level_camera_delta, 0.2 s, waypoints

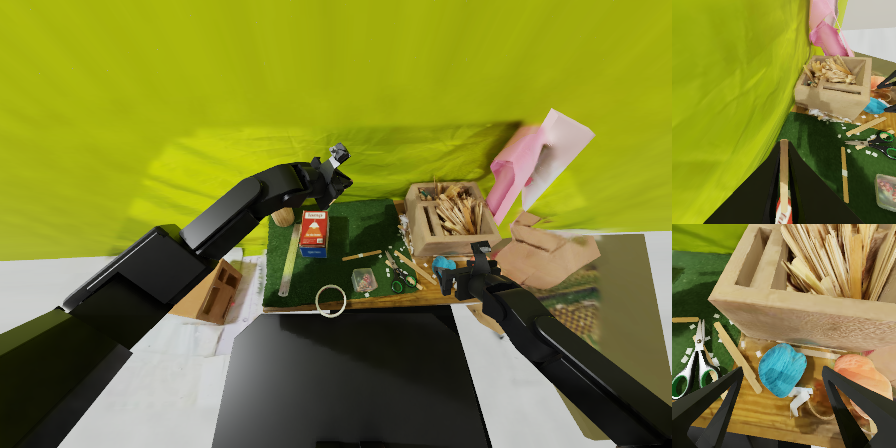R 311 550 184, -12 72 69, 98 0 18, 91. L 26 400 347, 73 49 47, 45 18 -88, 8. Base. Camera 605, 0 87 50, 100 0 0

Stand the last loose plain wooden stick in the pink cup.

R500501500501500500501 L450480510510483474495 B500500500
